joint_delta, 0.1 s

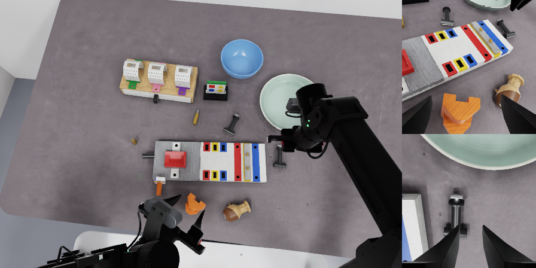R joints 12 109 88 -68 1 8, 353 -230 70, 0 0 -100, 7 -100 0, 24. L joints -74 64 34 -12 -29 -39, 169 34 120, 65 -48 -59, -45 -87 21, 68. Camera 144 5 763, 31 3 -95, 9 -100 0

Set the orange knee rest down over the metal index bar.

R501500506498498499499 L448494451543439527501
